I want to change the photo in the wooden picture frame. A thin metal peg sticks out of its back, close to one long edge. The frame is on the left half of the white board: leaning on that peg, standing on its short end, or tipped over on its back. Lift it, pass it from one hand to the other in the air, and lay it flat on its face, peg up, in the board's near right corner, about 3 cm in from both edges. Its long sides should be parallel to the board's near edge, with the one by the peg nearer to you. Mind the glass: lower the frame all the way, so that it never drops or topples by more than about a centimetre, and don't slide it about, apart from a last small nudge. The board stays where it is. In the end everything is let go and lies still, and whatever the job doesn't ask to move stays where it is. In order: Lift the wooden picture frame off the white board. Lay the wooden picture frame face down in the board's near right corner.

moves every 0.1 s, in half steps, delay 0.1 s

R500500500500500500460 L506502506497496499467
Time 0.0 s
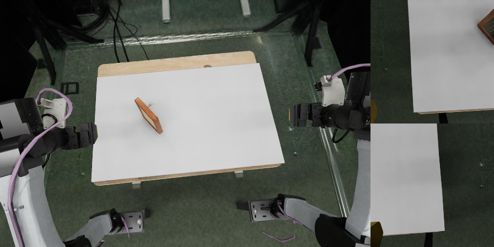C570 R592649313498588547600498508095 L418651298500589546600497506094

R500500500500500500460 L511504512495492499467
R500500500500500500467 L526508529487478498483
R500500500500500500487 L543508542481466499500
R500500500500500500493 L565514552481452504500
L575522549482438508500
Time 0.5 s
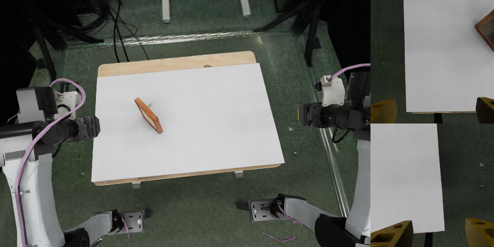C570 R592649313498588547600498508043 L424653304498592540599497512062

L586532540490430515500
L588536537499426522500
L598544529513428527500
L605548525527430531500
L609554516542436529500
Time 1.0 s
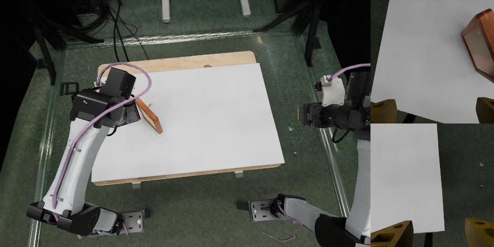C570 R592649313498588547600498508043 L452664314477592531591509541062

L611558512552442525500
L594554506555450519500
L577542506555460514500
L547524505547468510500
L524510505537476508500
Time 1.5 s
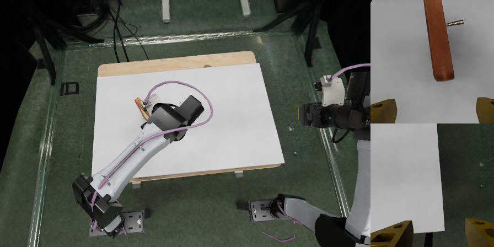C570 R592649313498588547600498508043 L476676314460579547579504561062

L503500505525482507500
L491498505514488508500
L486500504508492509500
L487502501504496511500
L487502498503498512500
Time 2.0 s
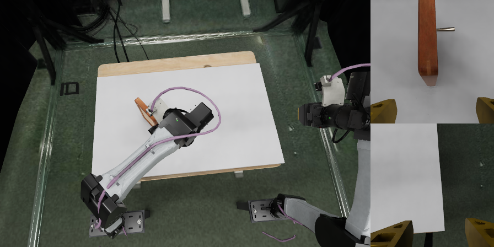C570 R592649313498588547600498508043 L478675316459575551574495567062

L487504498501498513500
L487502498500498512500
L487502498500498512500
L489502497500498512500
L489502497500498512500
L489502497500498512500
L487502498500500512500
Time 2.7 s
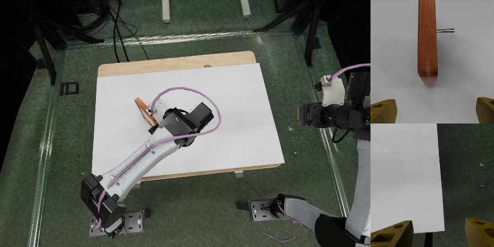C570 R592649313498588547600498508043 L478676316458575552574495567062

L489502497500500512500
L478498501501500513500
L467494507503498517500
L460504514503498517500
L456514521504500514500
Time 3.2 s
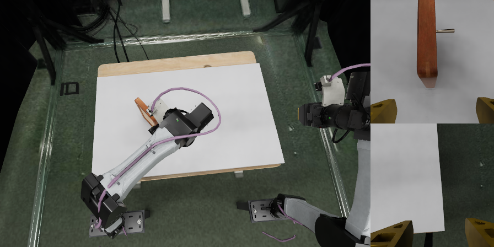C570 R592649313498588547600498508043 L477676316457574552574495567062

L451526526503500512500
L452526533505500509500
L459514533507502505500
L466506529507502505500
L475496521507502505500
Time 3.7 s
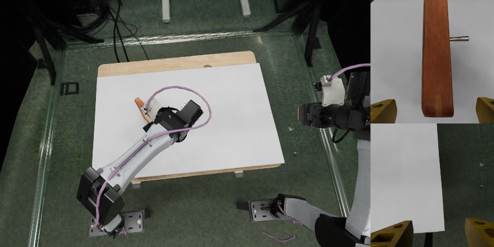C570 R592649313498588547600498508043 L470685321454573550573499568062

L480490514507502505500
L487490505505502504500
L490492499502502503500
L495492496
L496496493499502503500
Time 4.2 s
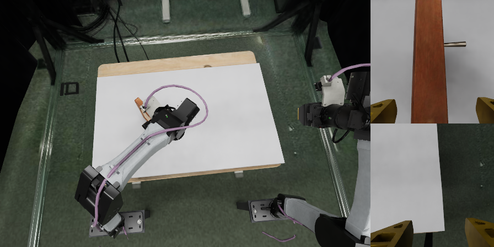C570 R592649313498588547600498508043 L469687324455573552574497567062

L495494491
L492494491
L491494492
L491494492
L490494490
L490494490
L490494490
L490492490
L490492490
L490492490
L490492490
L490492490
L491492492
L492492493
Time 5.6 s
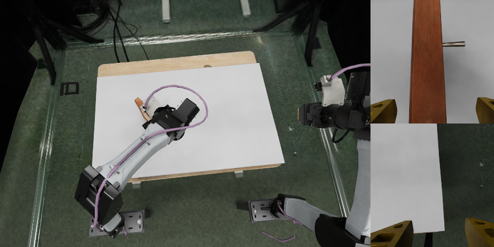C570 R592649313498588547600498508043 L469687324456572553574497567062

L493494495
L495498496
hold
hold
hold
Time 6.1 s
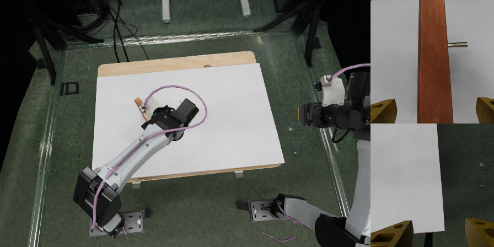C570 R592649313498588547600498508043 L468687323455573552574498567062

hold
L498500501500498500460
L498500501500498500460
L498500501500498500460
L501500502500500500476
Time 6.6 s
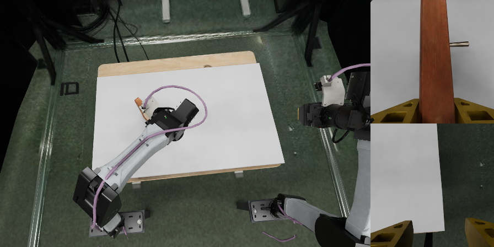C570 R592649313498588547600498508043 L468687323455573552574498567022

L501500502500500500479
L501500502500500500479
L501500502500500500479
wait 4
L503490501
L501478502
L502450503
L503422505
R489504504499496503500 L507410505499502494490
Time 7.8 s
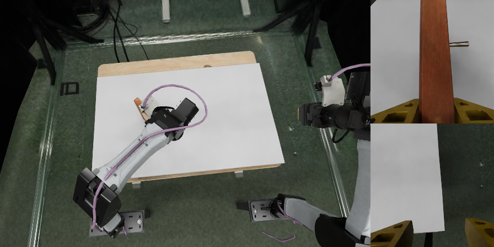C570 R592649313498588547600498508043 L468683323455573551574499567022

R479508508498492504500 L509418499490504490490
R449522516495482512500 L519446484469516479490
R417534525492470518500 L529468474451526468490
R382548524487460526500 L547492461439540450490
R361554523483454531500 L569504451433552437490
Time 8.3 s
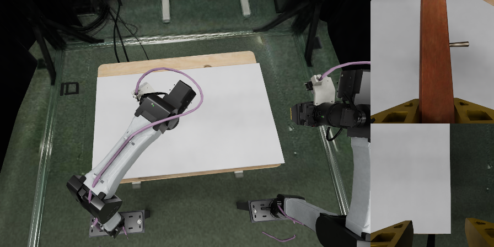C570 R585652315490589545598502517043 L472667322470584546578494562022

R348556510482450533500 L587514443437562423490
R345554500482450536500 L605516441444568412490
R344550482479452535500 L613518444458572404490
R343546473477452536500 L617512446471572394490
R350544460475454533500 L614500453489570389490
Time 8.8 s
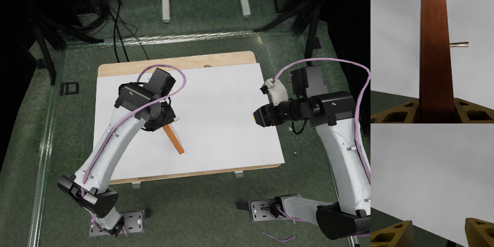C570 R554664315461589523584524549043 L483674309523597507589476539022

R357544449472456532500 L610486466503564382490
R378538446475462528500 L599474479515556390490
R397530446476468526500 L586466489520548396490
R428520459482478520500 L571454498524538414490
R447512468484484516500 L557448499523530429490
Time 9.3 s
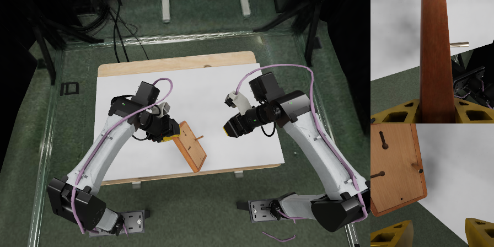C570 R532671307446584501565541564043 L493680302567574489574436519022

R469506479488492511500 L546442503522520446490
R481504483491494508500 L536442502517514458490
R488506484491496505500 L529446502513510467490
R489506485490496503500 L524452502511508471490
R491506484490496503500 L522456501507508473490
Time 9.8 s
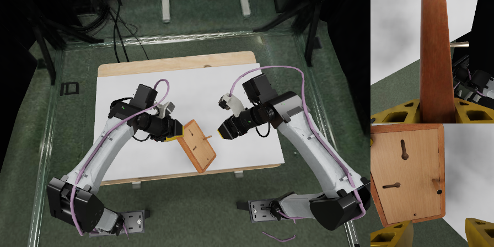C570 R530671306443582498562544565043 L496678302575566489566426511022

R491506484490496503500 L521456500508508474490
R491504484490496503500 L521458500507506475490
R491504484490498503500 L521458500507506475490
R491504484490498503500 L521458500507506475490
R491506484490496503500 L521458500507506475490
R491506484490496503500 L521458500507506475490
R491504484490496503500 L521458500507506475490
R491506484490496503500 L521458500507506475490
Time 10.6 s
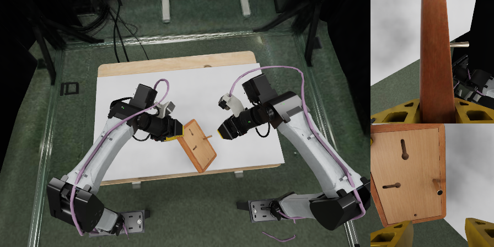C570 R529671306443582498562545564043 L496678302575565489566425510022

R491506484490496503500 L518460499505506476490
R492506486490496503500 L515468498502506480490
R492506486490496503500 L511478496501504486490
R492506486492496502500 L510486497498504489490
R492504486492496502500 L510486497499504491490
